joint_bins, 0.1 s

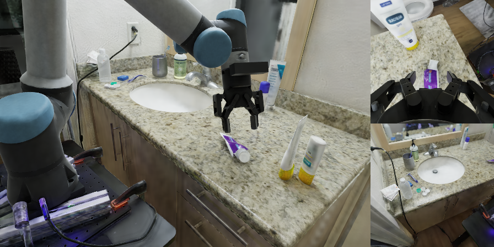R joints -217 -79 116 -131 -117 82, 419 -286 82, -23 -39 -89, -87 50 0, 73. Camera -93 -545 379, 66 59 -47, 68 -73 3

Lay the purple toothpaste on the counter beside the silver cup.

128 129 129 126 128 128 218
